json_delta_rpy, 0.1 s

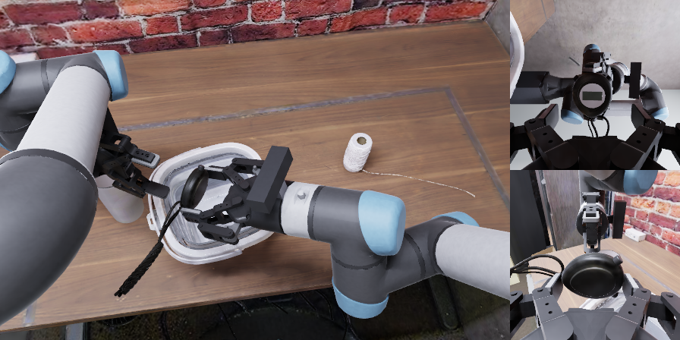R 376 140 284, 48 81 -33, 86 -51 -1, 69. L 409 201 291, -50 -87 0, 0 0 100, 85. Camera 22 110 875, 54 -9 -84, -16 -99 0

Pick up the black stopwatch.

{"right": {"grip": 0.69}}
